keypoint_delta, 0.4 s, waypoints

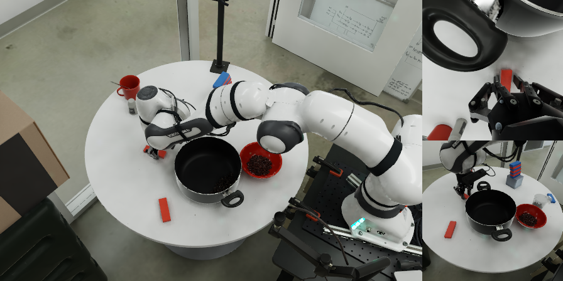R -196 1224 789, 0 100 -1, -35 -1 -94, 44. Camera 1243, 1 82 57, 100 -1 0

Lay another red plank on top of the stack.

R498502500484500461515501543
